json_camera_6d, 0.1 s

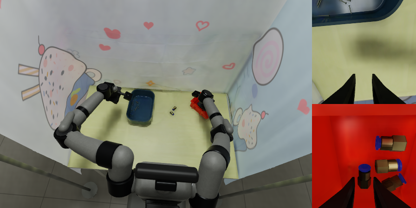R 324 34 1320, -2 50 87, 72 -59 36, 25. L -246 -18 1186, -2 49 87, -21 85 -48, 22. Camera 1182, 2 -49 -87
{"right": {"position": [0.324, 0.034, 1.320], "rotation": [-0.696, -0.629, 0.346, 0.718, -0.595, 0.362], "gripper": 0.025}, "left": {"position": [-0.246, -0.018, 1.186], "rotation": [0.977, 0.192, -0.090, -0.212, 0.852, -0.479], "gripper": 0.022}}

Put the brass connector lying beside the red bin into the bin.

{"right": {"position": [0.324, 0.034, 1.320], "rotation": [-0.697, -0.628, 0.346, 0.716, -0.596, 0.362], "gripper": 0.032}, "left": {"position": [-0.246, -0.018, 1.186], "rotation": [0.977, 0.192, -0.090, -0.211, 0.852, -0.479], "gripper": 0.021}}
